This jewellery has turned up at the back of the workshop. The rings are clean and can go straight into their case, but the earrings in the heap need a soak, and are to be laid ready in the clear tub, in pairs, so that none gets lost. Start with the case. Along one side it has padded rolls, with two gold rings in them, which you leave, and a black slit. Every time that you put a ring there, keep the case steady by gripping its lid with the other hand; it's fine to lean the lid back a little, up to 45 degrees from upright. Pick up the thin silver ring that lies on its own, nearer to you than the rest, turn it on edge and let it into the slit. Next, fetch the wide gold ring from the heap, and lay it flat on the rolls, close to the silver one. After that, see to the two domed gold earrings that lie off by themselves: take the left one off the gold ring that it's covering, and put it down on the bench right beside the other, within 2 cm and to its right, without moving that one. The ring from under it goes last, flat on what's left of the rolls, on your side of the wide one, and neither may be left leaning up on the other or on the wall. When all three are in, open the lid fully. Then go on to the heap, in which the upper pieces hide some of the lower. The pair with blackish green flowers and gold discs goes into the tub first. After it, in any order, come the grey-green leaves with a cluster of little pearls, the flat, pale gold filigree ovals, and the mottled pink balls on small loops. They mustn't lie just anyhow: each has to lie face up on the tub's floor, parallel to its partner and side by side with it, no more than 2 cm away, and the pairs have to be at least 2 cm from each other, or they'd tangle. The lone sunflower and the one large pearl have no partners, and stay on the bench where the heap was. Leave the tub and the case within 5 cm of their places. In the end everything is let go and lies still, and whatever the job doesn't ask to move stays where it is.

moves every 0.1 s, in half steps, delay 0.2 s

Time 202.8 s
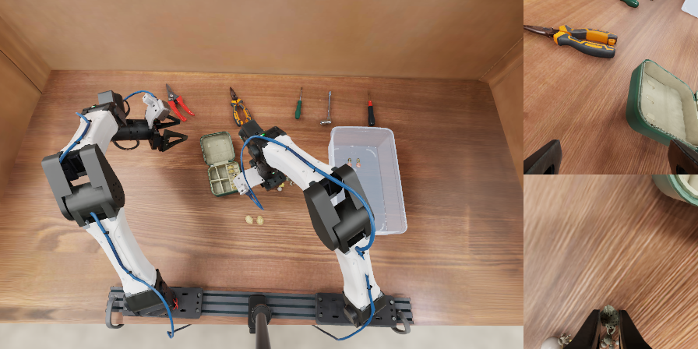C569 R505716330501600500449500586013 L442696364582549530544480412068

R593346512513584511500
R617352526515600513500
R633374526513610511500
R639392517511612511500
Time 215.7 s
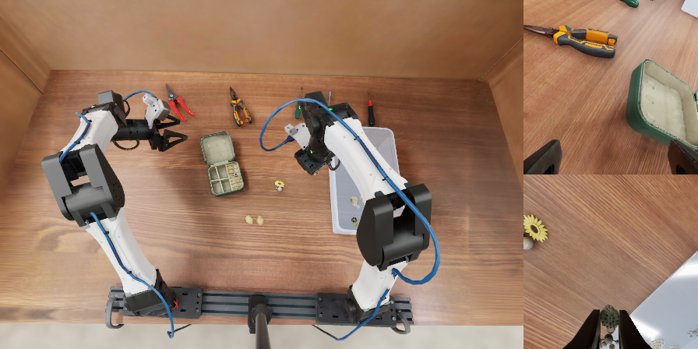C569 R541691333500600503585498553013 L442696364582549530544480412068

R630476504518576507500
R620520496514572507500
R581574486508554506500
R549602484504536506500
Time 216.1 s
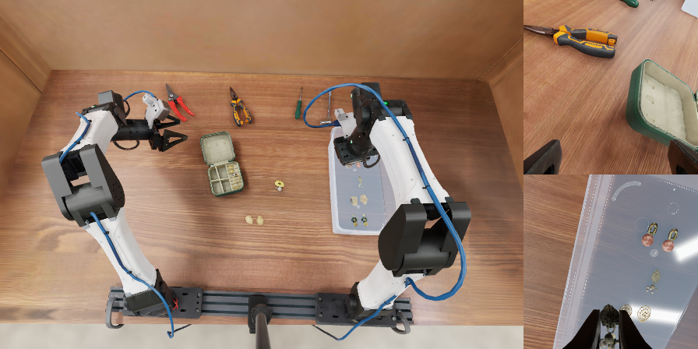C569 R564689336501599511599497515013 L442696364582549530544480412068

R519598487496518504500
R508590494490510504500
R506572494486506505500
R503556486486506505500
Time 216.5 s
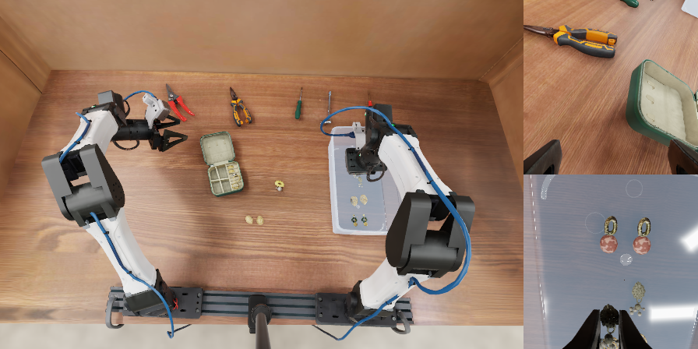C569 R570709336502599510600498501013 L442696364582549530544480412068

R503530488490504504500
R502518492494504504500
R502508494496504504500
R502502496
